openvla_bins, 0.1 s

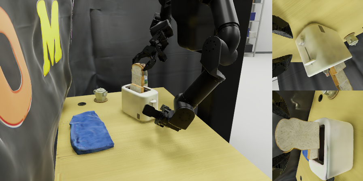R 2 -117 1313, -61 77 -20, 63 31 -71, 89. L 125 125 1229, -12 -4 99, 42 -91 2, 47. Camera 618, 0 -93 -36

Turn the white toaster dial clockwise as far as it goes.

131 130 125 129 128 129 235 128 128 126 127 128 128 129
